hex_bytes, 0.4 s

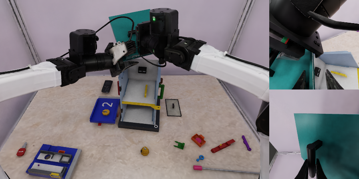R 18 246 616, -34 11 93, 11 99 -8, 14. L -4 315 547, 86 16 48, 29 63 -72, 37. Camera 664, 0 65 76, 100 0 0

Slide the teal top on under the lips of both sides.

8058038017FF8077FAFFF7FE804804800800800972
